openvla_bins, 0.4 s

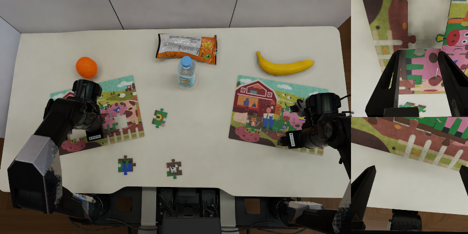R 370 73 763, 4 19 98, 99 -11 -2, 97. L -245 32 829, 5 19 98, -22 -96 19, 44. Camera 849, -5 -19 -98

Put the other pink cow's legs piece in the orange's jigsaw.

128 128 128 128 128 128 255 143 119 133 128 128 128 98
